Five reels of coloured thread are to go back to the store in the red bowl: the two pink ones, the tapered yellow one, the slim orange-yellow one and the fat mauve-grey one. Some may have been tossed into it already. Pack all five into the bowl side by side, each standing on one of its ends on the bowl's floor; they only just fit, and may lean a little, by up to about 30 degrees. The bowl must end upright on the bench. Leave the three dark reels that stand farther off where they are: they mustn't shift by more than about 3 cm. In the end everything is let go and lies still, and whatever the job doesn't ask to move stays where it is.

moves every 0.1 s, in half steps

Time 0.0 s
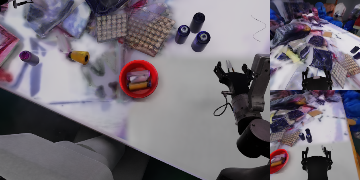C582 R570662292508557582599501489071e535648168 L426663376549558565580499440071e369649260

L508504488500504500466
L517510476500506500466
L535520452502512498477
L551526432501518496494
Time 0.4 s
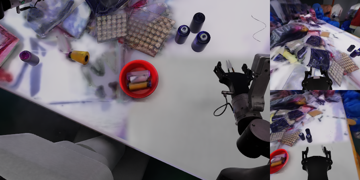C582 R570662292508557582599501489071e535648168 L431665369554556563576499435037e368650256

L566538408499524496500
L574542396501528496500
L576546389501528496500
L573546390502526498500
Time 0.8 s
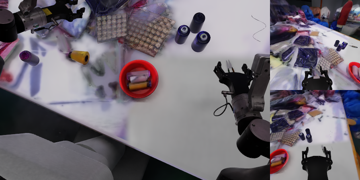C582 R570662292508557582599501489071e535648168 L445672349566553553563499422037e365652245

L575542390501528496500
L575542390501528496500
L573542390501528496500
L574542388501528496500
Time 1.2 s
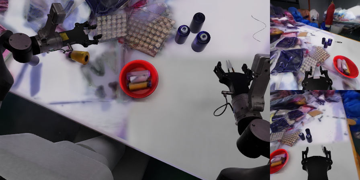C582 R570662292508557582599501489071e535648168 L460680327577550540546499411037e363652237

L572542388501526496500
L574540386499526496500
L572538388499526496500
L572536388501528496500
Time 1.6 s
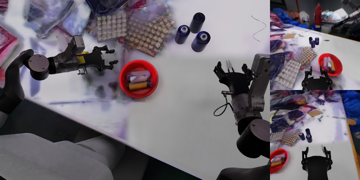C582 R570662292508557582599501489071e535648168 L475688305585547525528500404037e364653232

L563536401501524496500
L555532413501520496500
L538522439500514498500
L524514460500510498500
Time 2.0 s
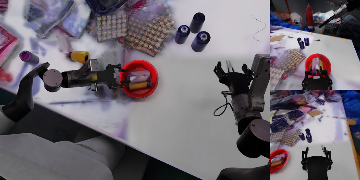C582 R570662292508557582599501489071e535648168 L485693290588545514516500401037e365653230

L512506481
L505504493
hold
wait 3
L504504499
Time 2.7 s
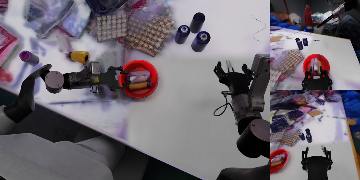C582 R570662292508557582599501489071e535648168 L486694288589544513514500401037e366654230

L508510498
L508510498
L506510501
L506512501
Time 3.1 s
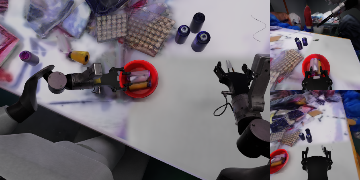C582 R570662292508557582599501489071e535648168 L488696288589544513514500401037e367654230

L506512501498502500500
L508510500
L509510502
L508510500
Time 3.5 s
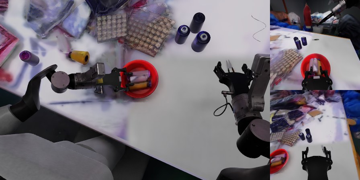C582 R570662292508557582599501489071e535648168 L489698288589545511513499401037e369655231

L508510500
L509510502
L507510503
L507510503
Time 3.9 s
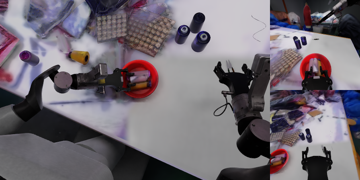C582 R570662292508557582599501489071e535648168 L491700288589545511513499401037e370656232

L509510502
L509510502
L505504503
hold
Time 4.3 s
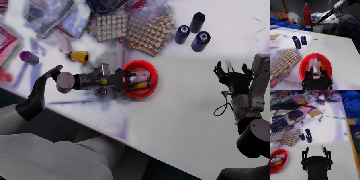C582 R570662292508557582599501489071e535648168 L492701288589545511513499401037e372656232

hold
hold
L500500502500500500475
L500500502500500500475
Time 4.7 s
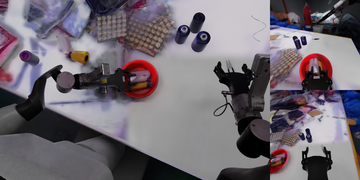C582 R570662292508557582599501489071e535648168 L492701289589544511513500401027e372656232

L500502500500500500484
L500502500500500500485
L500500500500500500485
hold
L496476501
L492452500
L487448505511506502490
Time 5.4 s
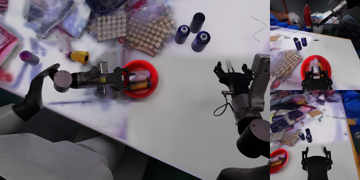C582 R570662292508557582599501489071e535648168 L491696289589544511512501401027e370655233

L483458508517512504490
L477470515526520509490
Re511492494 L476480522535528511490
R492504502497494497468e521484491 L475486526541532512490
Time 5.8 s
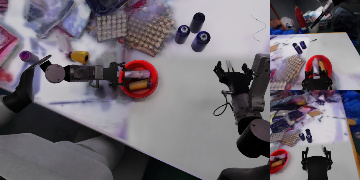C582 R570662292508557582599501490066e537647168 L487690291588548507496522403027e364652241

R484510501492490493468 L473490528544534513490
R465516508488480490479 L471494529544534513490
R451520511484472485495 L472494531546534513490
R439526513479462478500 L470494531544534515490
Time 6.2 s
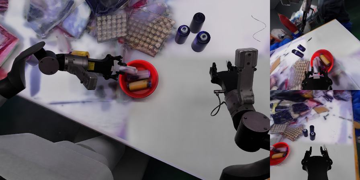C582 R561666294500565576599492507040e545641168 L482688297584554502469550419027e359647252

R427530514475456477500 L470492531544532515490
R427530514474456475500 L470492531544532515490
R427528514476456474500 L471492527544534515490
R427528512478454474500e559446563 L471490529544534515490
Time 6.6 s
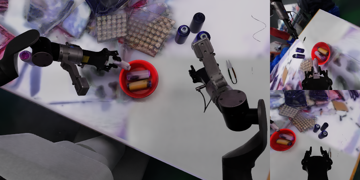C582 R545673296490579561589479541040e558631178 L476687302578563501446568450027e356641261

R428528509478454474500e548452571 L469492529543534517490
R430526507478454474500 L470492531543534517490
R426524510478454476500 L472492531543534517490
R424524510480454476500 L472492531541534520490
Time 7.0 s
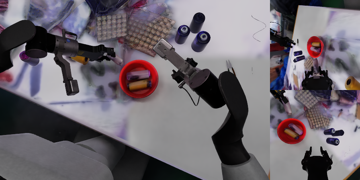C582 R530681296488590543565474572040e564624194 L470686308570572503429569488027e355635267

R422524509480454476500 L472492531541536520490
R421524505478456474500 L470492533541536520490
R421522505480456472500 L470492533539534520490
R419520503480456472500 L472492533537536521490
